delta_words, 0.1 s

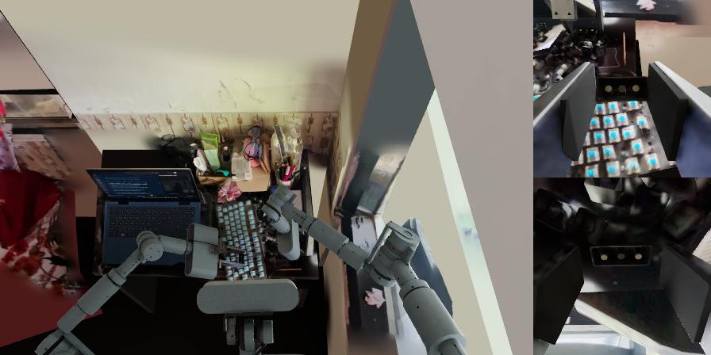R 110 1373 479, 34 94 1, -2 0 100, 55. L -90 1279 404, 81 59 2, 3 -1 -100, 35. Camera 1397, 0 88 48, 100 0 0

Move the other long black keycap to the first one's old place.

R down 2 tipaway 0 open 1 L right 0 close 7
